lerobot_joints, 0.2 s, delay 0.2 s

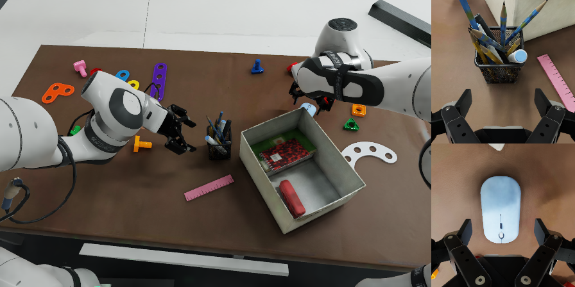R joints -17 26 29 -104 -14 127 -132, 634 -286 43, 0 0 -100, 48 88 0, 83. L joints -22 -3 -9 -139 -64 143 106, 449 84 95, 8 -65 -76, -99 -12 0, 87. Camera -8 -38 847, 51 6 -86, 9 -100 -2
{"right_j1.pos": -16.7, "right_j2.pos": 25.8, "right_j3.pos": 29.3, "right_j4.pos": -104.0, "right_j5.pos": -14.0, "right_j6.pos": 126.8, "right_j7.pos": -131.7, "right_grip.pos": 95, "left_j1.pos": -21.6, "left_j2.pos": -3.3, "left_j3.pos": -9.5, "left_j4.pos": -139.1, "left_j5.pos": -64.5, "left_j6.pos": 142.5, "left_j7.pos": 105.7, "left_grip.pos": 99}

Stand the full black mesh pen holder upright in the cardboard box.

{"right_j1.pos": -16.7, "right_j2.pos": 25.8, "right_j3.pos": 29.3, "right_j4.pos": -104.0, "right_j5.pos": -14.0, "right_j6.pos": 126.7, "right_j7.pos": -131.7, "right_grip.pos": 94, "left_j1.pos": -21.6, "left_j2.pos": -2.4, "left_j3.pos": -9.8, "left_j4.pos": -137.6, "left_j5.pos": -61.2, "left_j6.pos": 142.7, "left_j7.pos": 103.1, "left_grip.pos": 100}
